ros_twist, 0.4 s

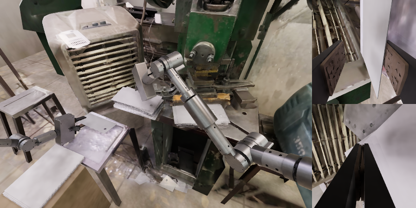R 696 88 99, 62 32 -71, -64 -32 -70, 0. L 690 441 -139, 83 -38 -41, -38 17 -91, 41. Base. Head 0 42. Camera 82 -2 544, 74 0 -67, -1 -100 0

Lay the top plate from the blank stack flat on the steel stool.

right_twist: {linear: {x: 0.013, y: -0.003, z: -0.010}, angular: {x: 0.00, y: 0.00, z: -0.05}}
right_gripper: {position: 0.000}
left_twist: {linear: {x: 0.001, y: 0.000, z: -0.004}, angular: {x: 0.00, y: 0.00, z: 0.00}}
left_gripper: {position: 0.049}
cmd_vel: {linear: {x: 0.000, y: 0.000}, angular: {z: 0.000}}
head: {pan: 0.00, tilt: 0.00}
